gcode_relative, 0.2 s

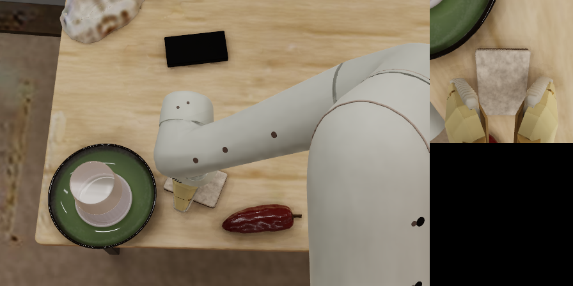R 453 77 22, 0 0 -100, 95 -32 0, 101. Camera 157 23 1089, 33 2 -94, 5 -100 0

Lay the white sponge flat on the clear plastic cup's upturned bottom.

G91 G1 X-0.1 Y-0.1 Z-6.0 A0.0 B-0.2 C-0.4 S61.1
